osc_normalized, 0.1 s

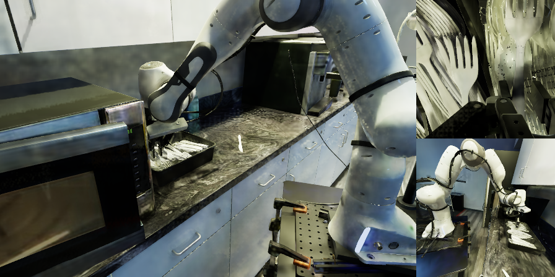R 666 -152 70, 13 -16 -98, 65 76 -4, 25. Camera 233 617 509, 26 -88 -40, -96 -28 -1

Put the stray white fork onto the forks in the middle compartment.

[0.000, 0.000, 0.000, 0.000, 0.000, 0.000, 0.48]
